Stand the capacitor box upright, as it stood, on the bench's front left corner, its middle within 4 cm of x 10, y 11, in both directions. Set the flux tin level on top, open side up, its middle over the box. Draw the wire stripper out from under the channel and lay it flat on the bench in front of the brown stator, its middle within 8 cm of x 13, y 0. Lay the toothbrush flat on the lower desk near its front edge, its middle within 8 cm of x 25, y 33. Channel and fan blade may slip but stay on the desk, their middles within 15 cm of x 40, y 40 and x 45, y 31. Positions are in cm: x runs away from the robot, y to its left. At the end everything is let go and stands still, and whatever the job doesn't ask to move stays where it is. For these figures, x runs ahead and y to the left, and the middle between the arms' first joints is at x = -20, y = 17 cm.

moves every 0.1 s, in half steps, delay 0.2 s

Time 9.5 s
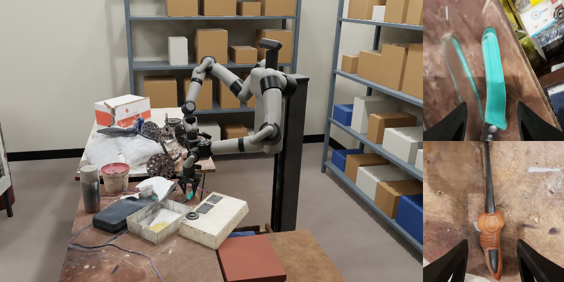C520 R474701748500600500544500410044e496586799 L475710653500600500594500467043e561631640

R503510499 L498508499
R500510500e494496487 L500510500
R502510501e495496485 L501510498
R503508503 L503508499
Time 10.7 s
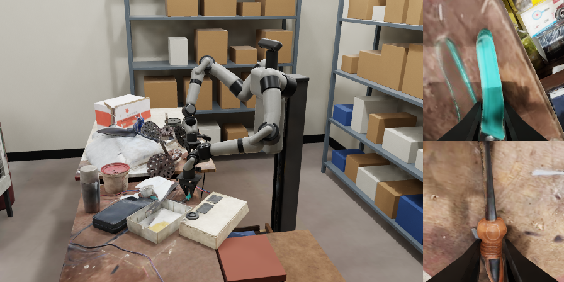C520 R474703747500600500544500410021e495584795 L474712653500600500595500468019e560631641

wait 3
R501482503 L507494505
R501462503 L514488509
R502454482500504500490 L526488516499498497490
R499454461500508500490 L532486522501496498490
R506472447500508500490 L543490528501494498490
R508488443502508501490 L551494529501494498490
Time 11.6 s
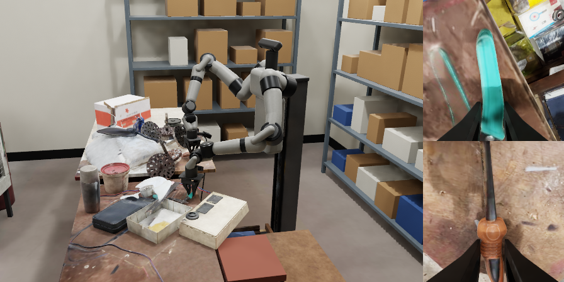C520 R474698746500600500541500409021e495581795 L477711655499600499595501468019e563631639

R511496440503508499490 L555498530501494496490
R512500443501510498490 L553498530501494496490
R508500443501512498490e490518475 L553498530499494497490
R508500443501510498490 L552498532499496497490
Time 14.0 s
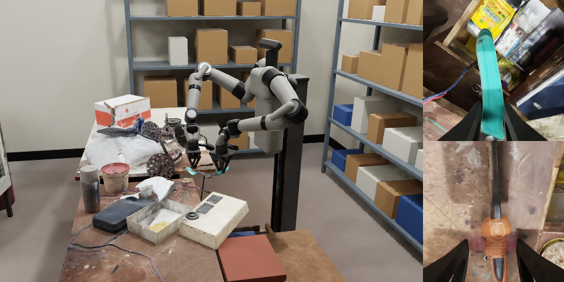C520 R476703717500600502520502402043e490590778 L511690671501600499578499437019e582603626

L496496501
L496496501
L494496500
L494496500
L497498501
L497496501
L497496501
R500480500 L494496504500508500490
R500460500 L493498508500514500490
R501436504 L489498513500524500490
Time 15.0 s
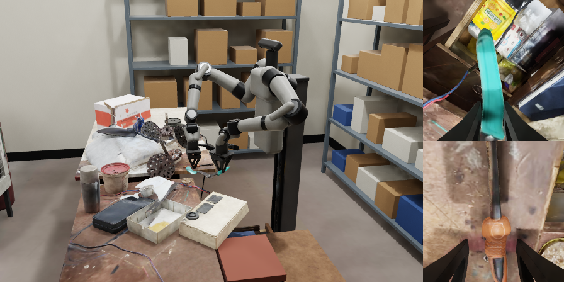C520 R476703717500600502520502402043e490590778 L511690672501600500576500435019e581604627

R497422509 L485498512498530499490
R499446508 L486496503497518501490
R501462520 L483496505497518503490
R510468538 L482498508497528501490e473500505
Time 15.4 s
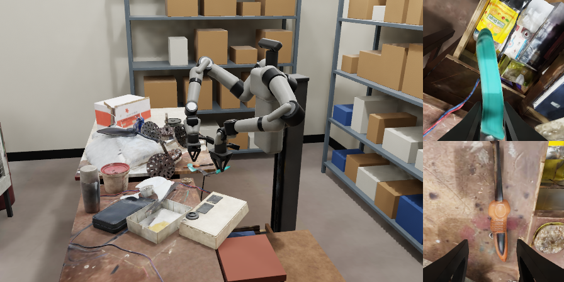C520 R476692718499600502519502402043e492583782 L510690676502600502565500424019e578605627

R511466551 L479496512497534501490e466502507
R501462549 L476492513497532503490
R503460550 L479496518499532504490
R506462549 L481498517497534501490
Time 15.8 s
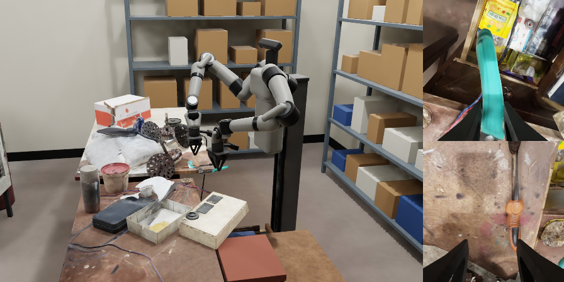C520 R478686725500600502519502402043e494578789 L507690678501600501550500414019e573606628

R504462548 L481498517497534501490
R503462546 L477496515497532501490
R505462546499498502500 L477496515497532503490
R500462547499496504500 L477496517497532503490
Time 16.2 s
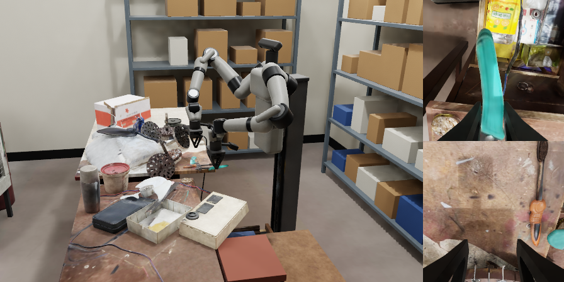C520 R478681733500600502519502402043e499574798 L505690682501600502531501405019e568609630

R500462547497496508500e547514576 L477496522497534503490
R496460545497496509500e553528583 L477496523497534503490
R498462542495494509500 L479498529497532503490
R493462542494494511500 L480498531497532501490
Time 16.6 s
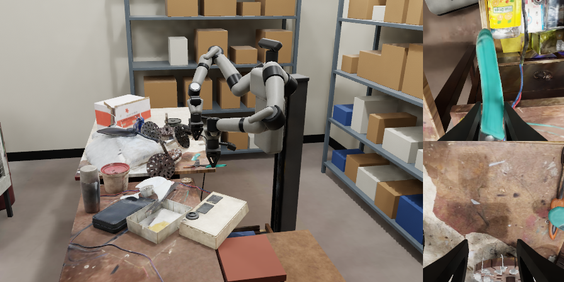C520 R479674745497600502520502402043e507574811 L501689687501600501505501400019e561612633

R490460541493494514500 L482500538497534501490
R486456533489492517500e559484536 L484502543497534501490
R477446528489486524500e553422506 L488504551499532502490
R477436534488482528500e560388492 L487504553497532503490
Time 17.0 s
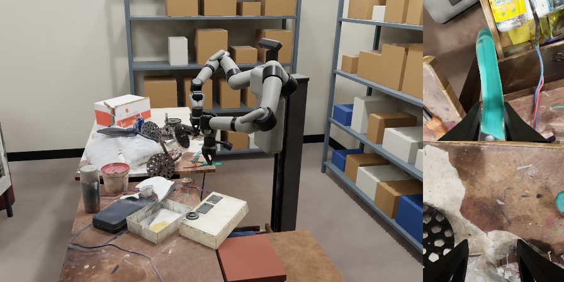C520 R479671756493600501520502402043e518580824 L497689694501600501483501402019e552614638

R479436546489484530500e570386489 L487504555497528503490
R475440553494486530500e572400488 L486502557497524501490
R466446552497490526500 L480502555499520502490
R475458546494492521500 L478504554497516503490
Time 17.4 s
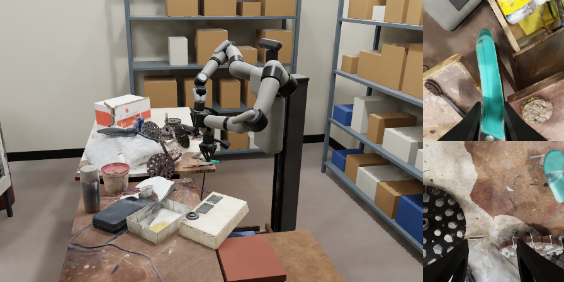C520 R477663763480598493528499404043e528566824 L496690705501600501463501407019e544618645

R494474545495494513500 L480504555497512501490
R492474535497494514500 L482504555497510501490
R491482518498494510500 L478502554
R502494505e516510510 L478504554
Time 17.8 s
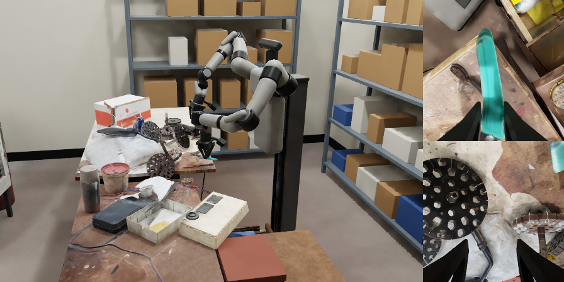C520 R473656772467594488532499405043e537555822 L492691716501600501455501411019e537620654

R501498496e510520514 L478506554
R497496497 L478506554
R493492495 L480518548e477502545
L483526536e483508541
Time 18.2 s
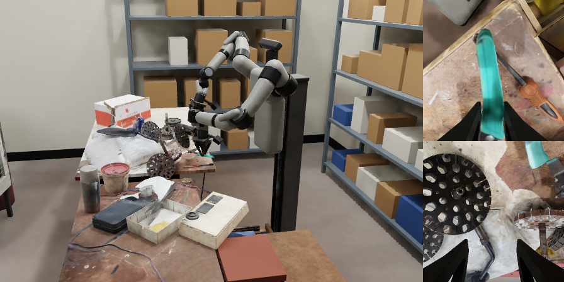C520 R473655773465593486533499406043e541555822 L488691727501600500453501412019e531621663

R504504501 L487524523
Re505518510 L492522516
Re507518511 L494522511
R493492495 L495522507
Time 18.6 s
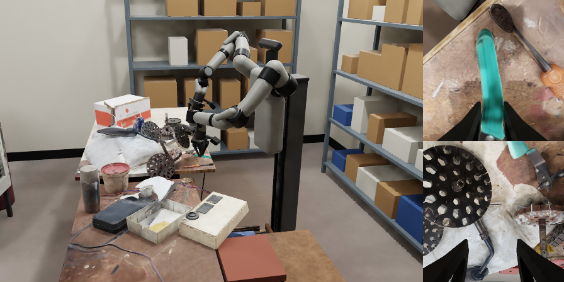C520 R472654773464592487534500406043e541555822 L485695732500600499453499412019e528621670

R491490497 L496520505
R506506500 L499516504e498498506
R506506500 L501514503e497494501
L499510497
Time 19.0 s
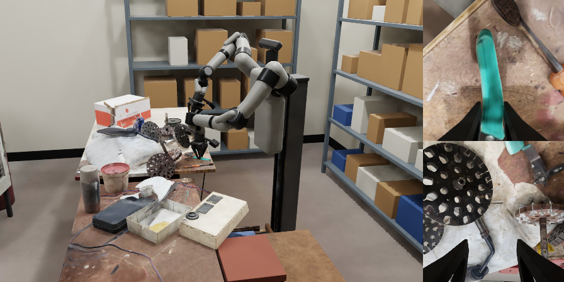C520 R472654774464592487534500406043e542557824 L484699734500600500452500412019e528624673

Re506514506 L495508496
Re506516506 L496508499
R494494498 L500508500
R494492494 L501508503
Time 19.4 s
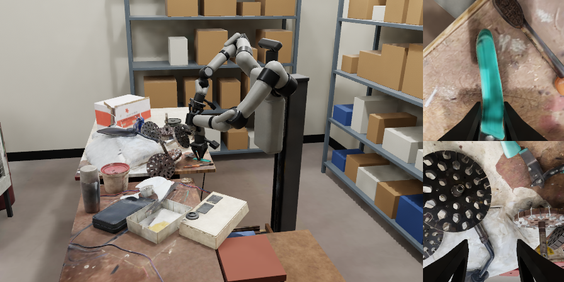C520 R473655774466593487534499406043e542558824 L484701734500600499452500412019e528624673

R506506500 L502506501500498500525
R508506501 L502504501500498500525e496488499
L502504501500500500522e496488499
R497498503 L501502498500500500505
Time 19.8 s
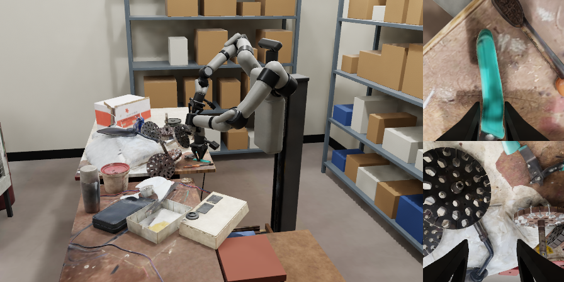C520 R473655773465593486535499406043e543558824 L484701734500600500453500412030e528624673

hold
hold
hold
hold
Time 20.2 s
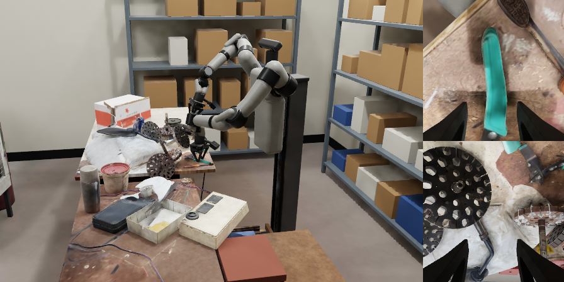C520 R472654773464592486534499406043e543559824 L484702734500600500453500412042e527623673

hold
L500480500
L498458499
L492448487497490501500
L488452474497478503500
L487470459497468501500
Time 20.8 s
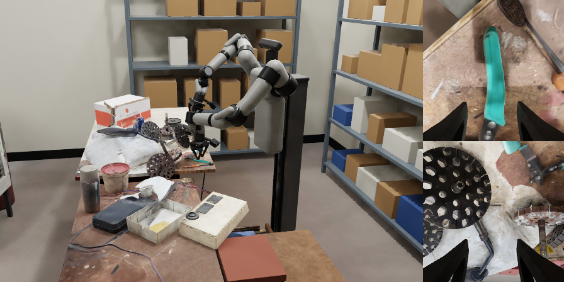C520 R472654773465593487534499406043e543559824 L484697734501600501455501411042e527620671

L487484455497464501500
L487490455498462499500
L488486457498464499500
L487484459498464499500
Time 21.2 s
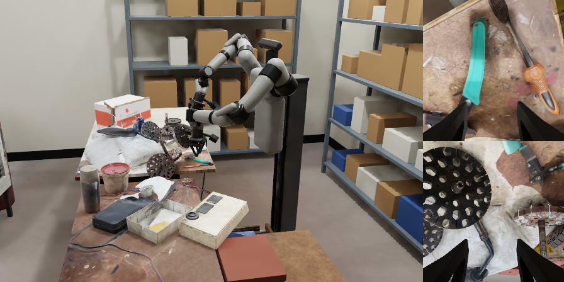C520 R472654773465593487534500406043e543559824 L481691728500600501476501403042e529615664

L486486463497468501500
L491490473498478499500
L494492481498482499500
L493490485500482500500
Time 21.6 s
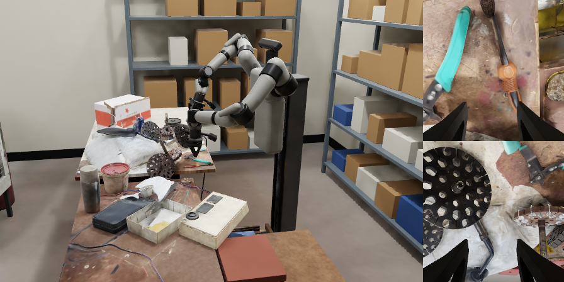C520 R472654773465593487534500406043e543559824 L479689721500600500499500400042e532614658

L493490485500486500500
L495494483498488499500e502482490
L496494488498490499500e501480492
L497492490500490500500
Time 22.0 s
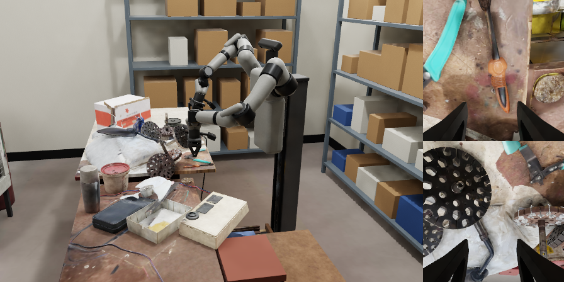C520 R472654773465593487534500406043e543559824 L478688718500600500510500401042e533613655

L499496491500488500500
L499496491500490500500
hold
hold
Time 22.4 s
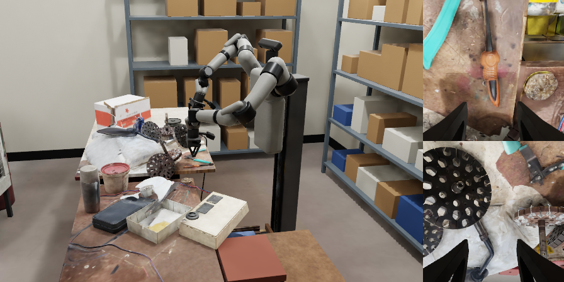C520 R472654773465593487534500406043e543559824 L476687716500600500518500402042e534611654

hold
hold
hold
hold
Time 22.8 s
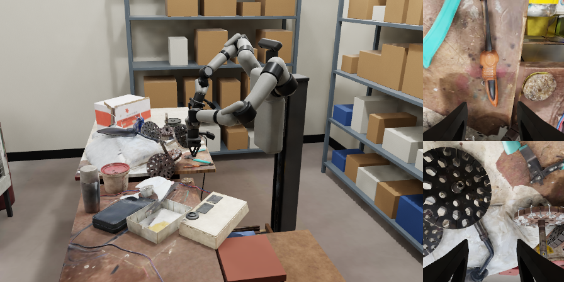C520 R472654773465593487534500406043e543559824 L476687715500600500519500402042e534611653

hold
L502518501
L501536503
L502556505
L507566509
L507558511
L505548510
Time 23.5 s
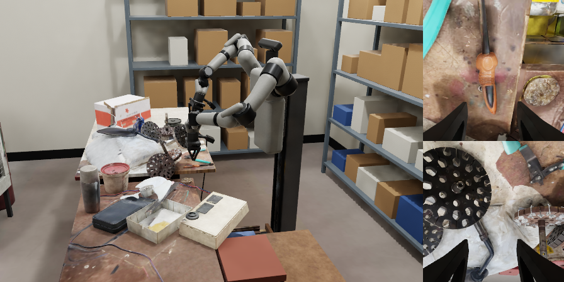C520 R472654773465593487534500406043e543559824 L476693715499600499520499402043e534614655

L503534510
L504526508
L504518506
L504516506
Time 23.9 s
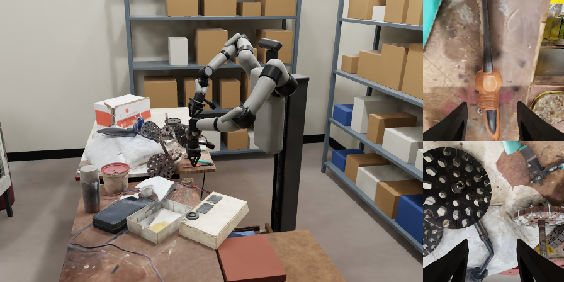C520 R472654773465593487534500406043e543559824 L476700715500600499520499402043e534618657

L504514506
L504512506
L504510506503502499460
L503508503502502501460
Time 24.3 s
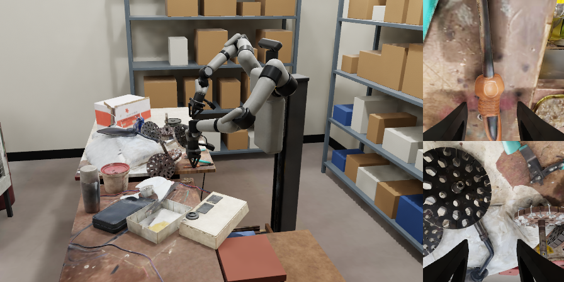C520 R472654773465593487534500406043e543559824 L476702716500600499520499402043e534619658

L503508503502502501471
L503506503502502501479
L503506503500502500479
L505506504500502500479
